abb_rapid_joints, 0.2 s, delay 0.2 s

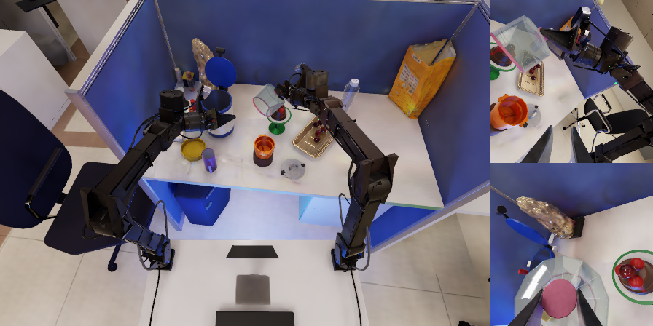R joints 14 105 95 -15 -20 39, 521 -98 275, 72 55 -43, 16 -72 -68, 31. L joints -13 83 74 -11 52 -32, 359 66 317, 32 -92 -21, -52 -36 77, 20. Camera -172 12 916, 52 1 -85, 1 -100 -1
T_ROB_R: MoveAbsJ [14.3,105.2,95.5,-14.9,-19.6,38.7], vmax, fine, tool0;
T_ROB_R: g_MoveTo 31.0;
T_ROB_L: MoveAbsJ [-13.5,83.1,73.6,-11.5,51.7,-31.9], vmax, fine, tool0;
T_ROB_L: g_MoveTo 19.7;

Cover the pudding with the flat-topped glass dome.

T_ROB_R: MoveAbsJ [16.5,118.8,123.1,-36.5,-3.0,8.1], vmax, fine, tool0;
T_ROB_R: g_MoveTo 17.7;
T_ROB_L: g_MoveTo 20.5;
